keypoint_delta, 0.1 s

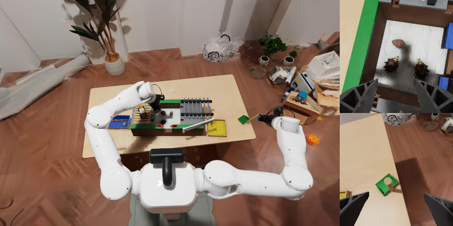R 555 1085 604, -5 75 65, 98 16 -12, 74. L -97 1100 707, 28 94 18, 19 12 -97, 44. Camera 1273, -2 86 52, 100 2 0

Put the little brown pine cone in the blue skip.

R500500500496499500505501499 L518516499502498507501499497
